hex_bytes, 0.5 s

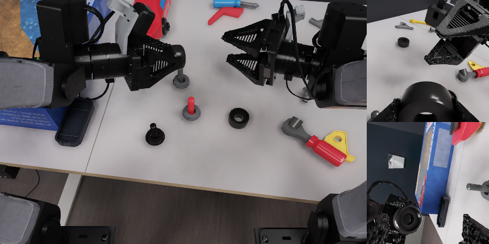R 88 401 417, -89 15 42, 22 97 11, 65. L -24 392 387, 91 25 34, 39 -22 -89, 44. Camera 555, -1 85 53, 100 1 0

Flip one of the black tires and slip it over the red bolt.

A0199C73849B8F75B64CC789840834957418729FFF
